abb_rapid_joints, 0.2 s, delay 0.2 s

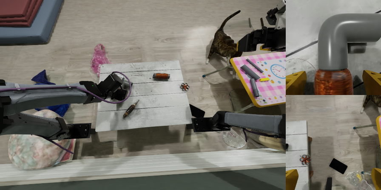R joints -12 77 97 -82 -5 -10, 275 -444 309, 48 -1 -88, -1 -100 1, 93. L joints -56 94 44 -13 -14 -29, 225 136 26, 44 -23 -87, -40 -91 4, 72. Camera -24 14 615, 34 -4 -94, -5 -100 2
T_ROB_R: MoveAbsJ [-12.3,76.7,97.0,-82.4,-5.2,-10.3], vmax, fine, tool0;
T_ROB_R: g_MoveTo 93.0;
T_ROB_L: MoveAbsJ [-55.7,93.5,43.5,-13.4,-13.7,-29.3], vmax, fine, tool0;
T_ROB_L: g_MoveTo 72.0;

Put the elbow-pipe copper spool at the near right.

T_ROB_L: MoveAbsJ [-54.6,98.2,42.9,-6.6,-13.3,-28.8], vmax, fine, tool0;
T_ROB_L: g_MoveTo 72.5;
